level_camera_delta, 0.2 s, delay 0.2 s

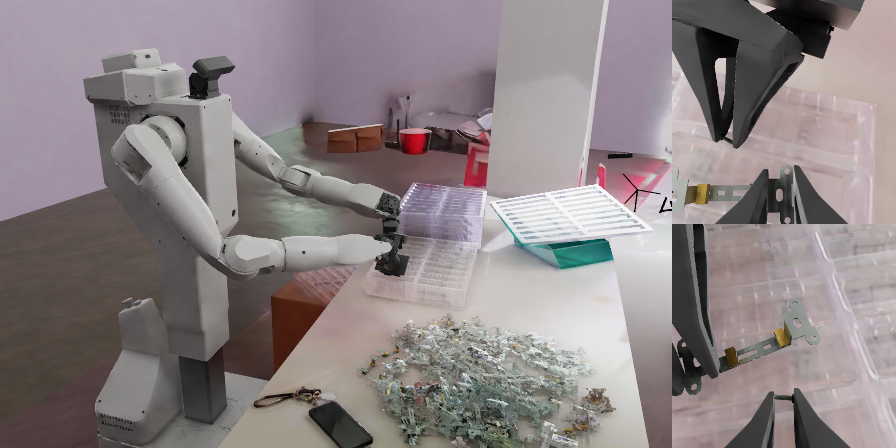R 212 833 1814, 36 66 66, 88 0 -48, 12. L 182 815 1859, -8 69 -72, -99 0 11, 15. Base. Camera 912, 0 34 94, 100 0 0

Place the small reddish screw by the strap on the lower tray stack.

R500500500500500500497 L500502499500500500485 B500500500
